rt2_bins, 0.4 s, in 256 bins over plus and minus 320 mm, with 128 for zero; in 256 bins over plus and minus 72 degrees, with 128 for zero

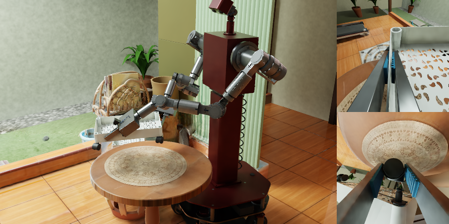R 411 8 125, 50 43 -75, -74 66 -12, 36. L 687 133 160, 80 -20 -57, -22 -98 4, 4. Camera 950 1678 847, -32 -88 -34, -94 34 0

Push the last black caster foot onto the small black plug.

0 127 128 130 128 127 128 255 128 128 128 128 128 128 255
